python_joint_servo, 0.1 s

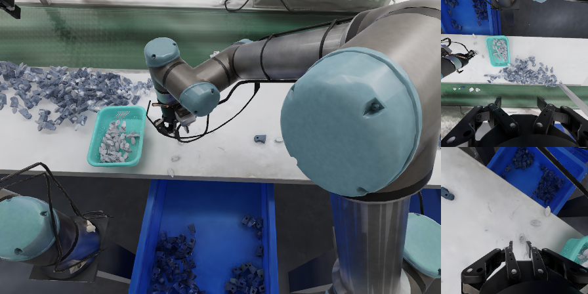R joints 134 -61 99 -127 -90 9, 351 134 45, -1 0 -100, -57 82 1, 36. L joints 73 -127 112 -102 -81 -16, 368 455 425, 47 2 -88, -2 100 1, 88. Camera -118 -16 750, 51 3 -86, 4 -100 -1
right.servo_j([2.334, -1.071, 1.726, -2.221, -1.569, 0.159])
right.gripper.move(0.036)
left.servo_j([1.279, -2.211, 1.961, -1.788, -1.421, -0.272])
left.gripper.move(0.088)

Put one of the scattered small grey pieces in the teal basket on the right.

right.servo_j([2.350, -1.079, 1.733, -2.219, -1.569, 0.149])
